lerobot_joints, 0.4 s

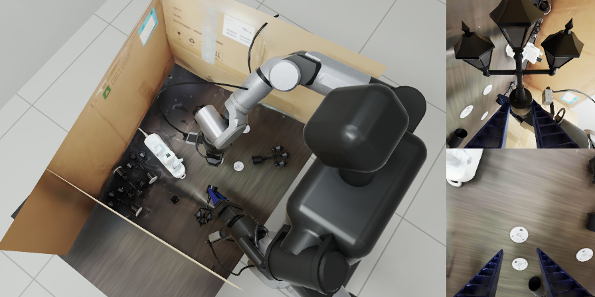R joints -104 -15 111 -70 72 -53 143, 361 25 58, 5 2 -100, 32 -95 0, 54. L joints 43 12 -16 -132 35 16 12, 290 153 124, 89 -21 -41, 46 29 84, 33. Camera 130 318 1344, 17 -24 -96, -81 -59 0
{"right_j1.pos": -103.8, "right_j2.pos": -15.4, "right_j3.pos": 111.2, "right_j4.pos": -69.6, "right_j5.pos": 71.9, "right_j6.pos": -52.5, "right_j7.pos": 142.7, "right_grip.pos": 53, "left_j1.pos": 42.9, "left_j2.pos": 11.9, "left_j3.pos": -16.0, "left_j4.pos": -132.3, "left_j5.pos": 35.2, "left_j6.pos": 15.9, "left_j7.pos": 12.0, "left_grip.pos": 32}

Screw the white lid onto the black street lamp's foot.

{"right_j1.pos": -95.9, "right_j2.pos": -13.2, "right_j3.pos": 106.6, "right_j4.pos": -64.2, "right_j5.pos": 80.0, "right_j6.pos": -55.0, "right_j7.pos": 142.4, "right_grip.pos": 51, "left_j1.pos": 42.9, "left_j2.pos": 11.9, "left_j3.pos": -16.0, "left_j4.pos": -132.3, "left_j5.pos": 35.2, "left_j6.pos": 15.9, "left_j7.pos": 12.0, "left_grip.pos": 0}
